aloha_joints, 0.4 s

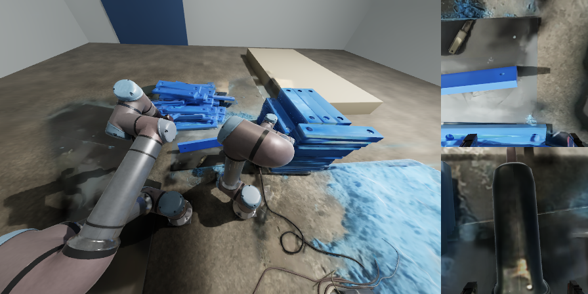R joints 48 -90 124 -124 -89 -35, 413 -394 111, 3 0 -100, 11 99 0, 88. L joints 72 -126 112 -103 -82 -16, 374 269 412, 47 -1 -88, -1 100 -1, 87. Camera -203 5 893, 63 -9 -77, -9 -99 4
[1.253, -2.202, 1.958, -1.789, -1.428, -0.285, 1.00, 0.838, -1.577, 2.156, -2.165, -1.554, -0.608, 1.00]

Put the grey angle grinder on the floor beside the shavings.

[1.253, -2.202, 1.958, -1.789, -1.428, -0.285, 1.00, 0.845, -1.534, 2.166, -2.189, -1.575, -0.593, 1.00]
